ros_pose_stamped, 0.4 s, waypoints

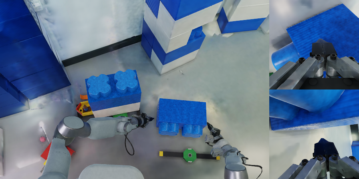R 478 -526 83, 84 27 -47, 49 -3 87, 0. L 497 -174 78, 36 -65 -67, 86 -4 50, 0. Camera 52 -42 1570, 40 0 -92, 4 -100 2
right_pose: {position: {x: 0.4778, y: -0.5263, z: 0.0832}, orientation: {x: 0.566, y: 0.643, z: 0.443, w: 0.265}}
right_gripper: {position: 0.0000}
left_pose: {position: {x: 0.4968, y: -0.1741, z: 0.0784}, orientation: {x: 0.718, y: 0.563, z: -0.067, w: 0.403}}
left_gripper: {position: 0.0000}

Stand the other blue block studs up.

right_pose: {position: {x: 0.4738, y: -0.5298, z: 0.0796}, orientation: {x: 0.565, y: 0.645, z: 0.441, w: 0.266}}
left_pose: {position: {x: 0.4969, y: -0.1743, z: 0.0784}, orientation: {x: 0.719, y: 0.563, z: -0.067, w: 0.403}}
